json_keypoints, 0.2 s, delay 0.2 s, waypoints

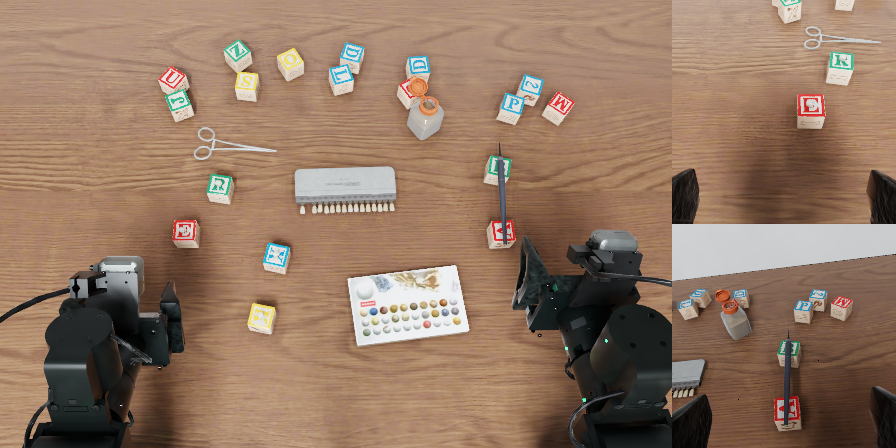R 266 -236 184, 94 5 -33, 3 -100 -8, 77. L 233 250 135, 82 0 -57, 0 -100 -1, 79. Camera 21 36 910, 35 -2 -93, -1 -100 2
{"right": {"points": [153.1, -241.9, 223.3, 265.0, -187.3, 187.9, 267.7, -284.2, 180.3]}, "left": {"points": [134.4, 249.1, 202.8, 233.1, 200.2, 134.2, 233.3, 299.0, 135.3]}}

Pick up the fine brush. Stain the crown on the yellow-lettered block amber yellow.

{"right": {"points": [212.6, -233.7, 237.1, 317.0, -193.3, 179.5, 315.3, -270.0, 173.9]}, "left": {"points": [165.6, 211.5, 226.9, 213.2, 155.5, 123.8, 249.6, 227.3, 133.4]}}
